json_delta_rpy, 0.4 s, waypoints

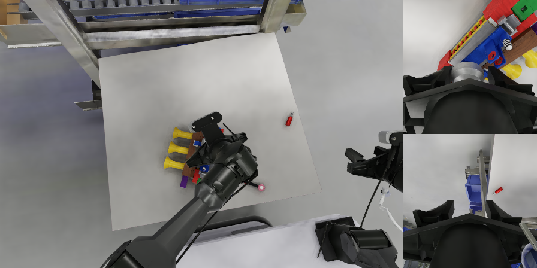R 208 -326 151, 56 -7 -82, 11 99 -1, 57. L 314 27 70, 40 13 -91, -26 96 2, 55. Camera 161 84 750, 27 -6 -96, -19 -98 1

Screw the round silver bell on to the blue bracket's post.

{"right": {"position": {"x": 0.1, "y": 0.2, "z": 0.1}, "rotation": {"roll": 0.1, "pitch": -0.1, "yaw": 0.0}, "grip": 0.66}, "left": {"position": {"x": 2.7, "y": -4.7, "z": 4.4}, "rotation": {"roll": -2.4, "pitch": -0.4, "yaw": -0.5}, "grip": 0.64}}
